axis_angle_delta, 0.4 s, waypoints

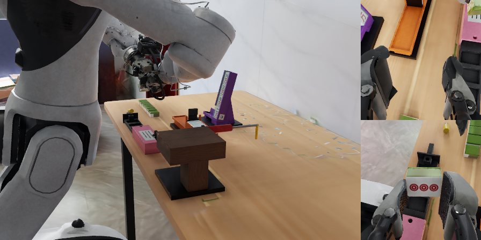R 235 141 169, -23 88 -42, 97 23 -5, 35. L 294 248 162, 23 -89 -40, -97 -22 -7, 53. Camera -75 -1043 442, 33 89 -31, 94 -34 0

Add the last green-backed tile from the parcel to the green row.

right position: 1.5 0.4 1.6; rotation: 0.98 0.15 0.10 12.6; gripper: 0.0
left position: -2.6 -2.1 1.5; rotation: -0.98 -0.05 0.16 12.5; gripper: 5.4
